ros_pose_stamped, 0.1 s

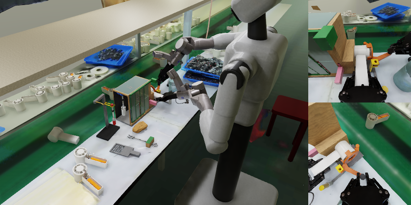R 523 -103 90, 38 43 -82, 75 -66 1, 16. L 444 10 63, 89 -1 -45, -2 -100 0, 35. Camera -187 1022 825, 46 -69 -56, -84 -55 -1
right_pose: {position: {x: 0.5227, y: -0.1031, z: 0.0905}, orientation: {x: -0.867, y: -0.396, z: -0.277, w: 0.122}}
right_gripper: {position: 0.0159}
left_pose: {position: {x: 0.4440, y: 0.0101, z: 0.0628}, orientation: {x: 0.851, y: -0.008, z: 0.526, w: 0.003}}
left_gripper: {position: 0.0350}

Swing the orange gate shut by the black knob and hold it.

right_pose: {position: {x: 0.5159, y: -0.0996, z: 0.0895}, orientation: {x: -0.867, y: -0.396, z: -0.276, w: 0.124}}
right_gripper: {position: 0.0000}
left_pose: {position: {x: 0.4441, y: 0.0101, z: 0.0628}, orientation: {x: 0.851, y: -0.007, z: 0.525, w: 0.003}}
left_gripper: {position: 0.0000}
